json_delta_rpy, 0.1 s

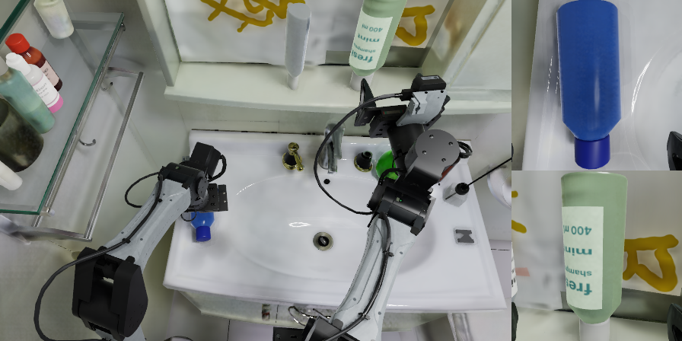R 375 -375 474, 98 -5 18, -5 -100 0, 97. L 374 36 115, 26 7 -96, -3 -100 -8, 98. Camera -33 -81 940, 50 -5 -86, -15 -99 -4

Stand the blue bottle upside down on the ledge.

{"right": {"grip": 1.00}, "left": {"position": {"x": 0.3, "y": 0.3, "z": -2.6}, "rotation": {"roll": 0.1, "pitch": 0.1, "yaw": 0.1}, "grip": 0.98}}
